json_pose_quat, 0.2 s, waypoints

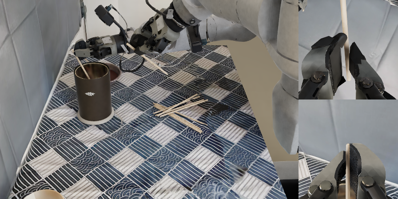R 630 -76 230, 92 39 -4, 39 -92 1, 3. L 442 66 314, 65 -25 -72, -15 88 -45, 2. Camera 408 778 668, 1 -82 -57, -100 -2 1
{"right": {"position": [0.630, -0.076, 0.230], "rotation": [0.137, -0.707, -0.147, -0.678], "gripper": 0.003}, "left": {"position": [0.442, 0.066, 0.314], "rotation": [0.323, -0.152, 0.914, -0.191], "gripper": 0.002}}

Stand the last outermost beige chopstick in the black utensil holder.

{"right": {"position": [0.627, -0.075, 0.214], "rotation": [0.137, -0.716, -0.150, -0.668], "gripper": 0.000}, "left": {"position": [0.448, 0.068, 0.323], "rotation": [0.336, -0.112, 0.916, -0.190], "gripper": 0.000}}
